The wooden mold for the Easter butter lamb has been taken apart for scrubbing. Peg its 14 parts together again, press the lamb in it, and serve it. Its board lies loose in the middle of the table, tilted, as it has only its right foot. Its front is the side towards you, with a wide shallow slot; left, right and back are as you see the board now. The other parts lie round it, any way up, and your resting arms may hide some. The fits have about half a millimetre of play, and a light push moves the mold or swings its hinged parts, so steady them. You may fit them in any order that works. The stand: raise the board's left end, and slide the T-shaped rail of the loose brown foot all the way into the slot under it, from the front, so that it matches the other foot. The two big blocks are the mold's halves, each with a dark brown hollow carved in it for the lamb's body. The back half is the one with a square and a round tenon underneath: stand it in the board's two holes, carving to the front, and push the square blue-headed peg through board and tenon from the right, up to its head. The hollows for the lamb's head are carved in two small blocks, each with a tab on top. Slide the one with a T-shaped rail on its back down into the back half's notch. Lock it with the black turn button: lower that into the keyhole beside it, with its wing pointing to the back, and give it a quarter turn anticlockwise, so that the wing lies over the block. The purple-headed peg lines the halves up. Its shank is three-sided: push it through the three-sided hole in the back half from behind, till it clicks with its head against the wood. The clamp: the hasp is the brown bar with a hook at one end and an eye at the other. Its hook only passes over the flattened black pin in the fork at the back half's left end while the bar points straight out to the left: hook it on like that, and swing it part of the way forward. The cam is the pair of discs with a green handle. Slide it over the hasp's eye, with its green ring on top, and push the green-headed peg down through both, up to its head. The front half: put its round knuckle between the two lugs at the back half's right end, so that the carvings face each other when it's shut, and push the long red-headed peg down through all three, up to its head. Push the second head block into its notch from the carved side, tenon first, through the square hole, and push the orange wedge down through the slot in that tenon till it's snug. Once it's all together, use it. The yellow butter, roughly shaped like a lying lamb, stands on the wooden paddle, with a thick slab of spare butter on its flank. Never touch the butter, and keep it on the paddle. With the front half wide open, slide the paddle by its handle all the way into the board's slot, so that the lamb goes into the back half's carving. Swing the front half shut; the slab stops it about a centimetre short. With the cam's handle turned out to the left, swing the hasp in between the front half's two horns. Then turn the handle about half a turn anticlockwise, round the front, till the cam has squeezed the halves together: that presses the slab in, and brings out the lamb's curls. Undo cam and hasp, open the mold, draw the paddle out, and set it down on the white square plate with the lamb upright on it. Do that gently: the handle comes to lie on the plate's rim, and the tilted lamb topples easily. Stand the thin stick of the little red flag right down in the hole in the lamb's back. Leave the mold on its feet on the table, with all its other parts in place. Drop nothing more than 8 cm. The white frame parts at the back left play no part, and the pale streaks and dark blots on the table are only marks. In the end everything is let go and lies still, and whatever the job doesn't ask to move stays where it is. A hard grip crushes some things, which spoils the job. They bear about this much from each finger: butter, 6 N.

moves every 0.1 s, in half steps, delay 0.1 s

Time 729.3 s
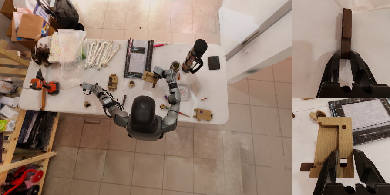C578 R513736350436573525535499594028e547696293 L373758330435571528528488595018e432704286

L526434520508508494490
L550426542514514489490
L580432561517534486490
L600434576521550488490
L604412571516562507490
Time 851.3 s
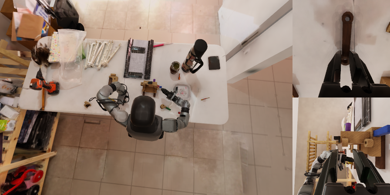C578 R529734321420501560501600500026e564715256 L451759307498599484402501521013e434680295

L548440489496530498490
L579470477496554501490
L598492472497570503490
L611504462499578498490
L605504458502576496490
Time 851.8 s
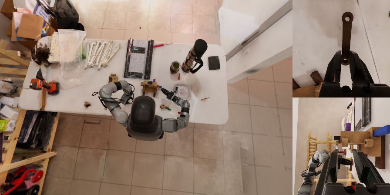C578 R529734321420501560501600500026e564715256 L461752304490598483413500549013e439676299

L599502451503576495490
L594500442504578492490
L567520453504556492490e557540513
L543540470502534493490e534554504
L524530491503512495490
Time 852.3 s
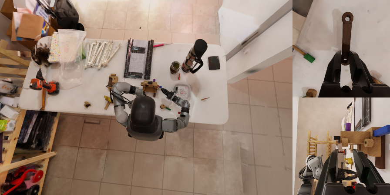C578 R529734321420501560501600500026e564715256 L481756290483598490456502590013e457682306

L516508507505504496490
L511496507
L510496502
L508496501
L508496501
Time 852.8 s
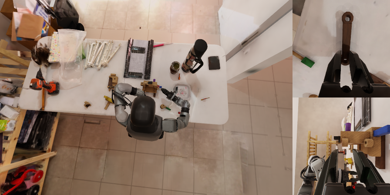C578 R529734321420501560501600500026e564715256 L483759290484598493459500591013e459686306

L508496501
L504498502
hold
hold
hold
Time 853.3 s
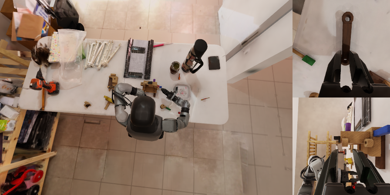C578 R529734321420501560501600500026e564715256 L484759291485599493460500592013e459686306

L500504500500500497490
L500510500
L502514499
L502514496500502497490
L500514497
L499516496500502497490
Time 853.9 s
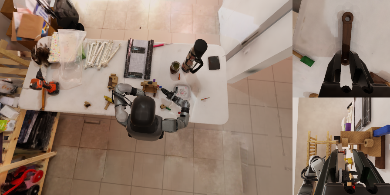C578 R529734321420501560501600500026e564715256 L484760291486599493460501592013e458687306

L499510496
L499506496
L500500500
hold
hold
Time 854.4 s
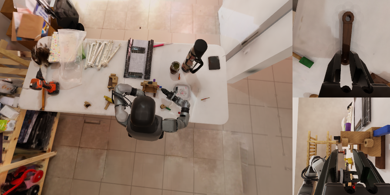C578 R529734321420501560501600500026e564715256 L484761291487599493460501592013e458688306

hold
hold
L500500500500500500514
L500500500500500500513
L500500500500500500510
hold
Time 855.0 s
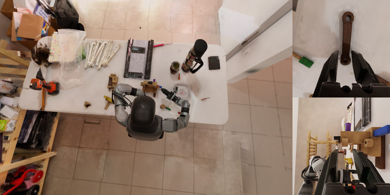C578 R529734321420501560501600500026e564715256 L484761291487599493460501592024e458688306

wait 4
L503474500
L507448502
L529442497493478488510
L548454492488456476510
L553468498483438470506
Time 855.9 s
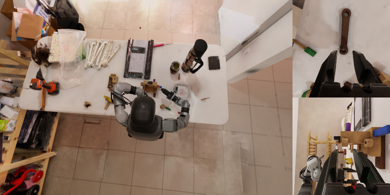C578 R529734321420501560501600500026e564715256 L487754292492599493454503589031e456683306

L551474505481430467500
L537482511478426469500
L528484516476424470500
L514488517473426473500
L504490517471426474500
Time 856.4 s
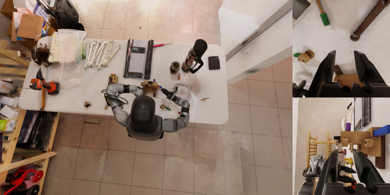C578 R529734321420501560501600500026e564715256 L494750295518597483421524556034e446683303

L491496515470426476500
L483498511470426478500e438520455
L477502500465428479500e440518448
L475500492465430476500
L473500483464432478500
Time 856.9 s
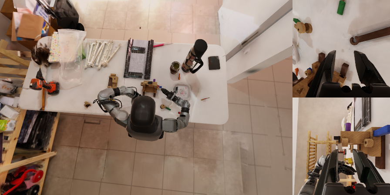C578 R529734321420501560501600500026e564715256 L490750297544587479410544497034e432686294

L472500471461432477500
L477496459457434478500
L479494452452434479500
L491490454451434478500
L493486457450434476500
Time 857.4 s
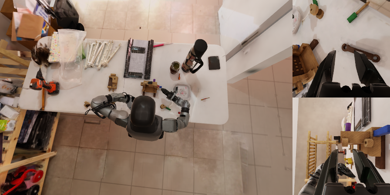C578 R529734321420501560501600500026e564715256 L484750292567573486435548441034e423685282

L496486467453432477500
L498486476454432478500
L496494485455430482500
L491500492456426487500
L479512496457424494500
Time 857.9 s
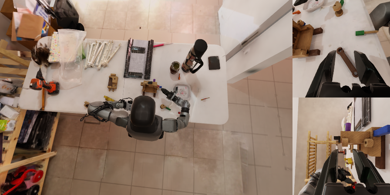C578 R529734321420501560501600500026e564715256 L482748287581558506488527405034e419684274

L470522498459424500500
L465530495464432506500
L462532492468442508500
L474522487478466508500
L486512486485484504500
